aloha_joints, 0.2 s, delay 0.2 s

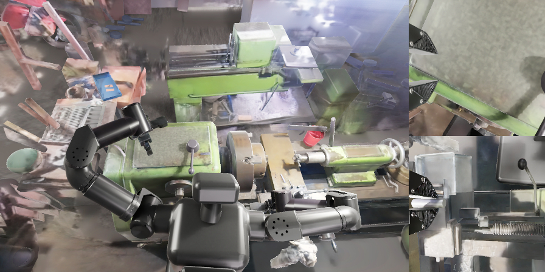R joints -106 -79 161 -139 -3 51 22, 213 -353 -203, 12 -6 -99, 98 14 11, 13. L joints 21 129 30 -117 77 67 -41, 385 337 117, 0 0 -100, -84 -55 0, 39. Camera -200 23 1154, 56 2 -83, 7 -100 2
[0.367, 2.253, 0.528, -2.038, 1.349, 1.169, -0.708, 0.38, -1.859, -1.374, 2.810, -2.424, -0.056, 0.897, 0.377, 0.13]

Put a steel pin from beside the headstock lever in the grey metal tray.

[0.367, 2.253, 0.528, -2.038, 1.349, 1.169, -0.708, 0.39, -1.637, -1.394, 2.735, -2.244, -0.022, 0.755, 0.250, 0.00]
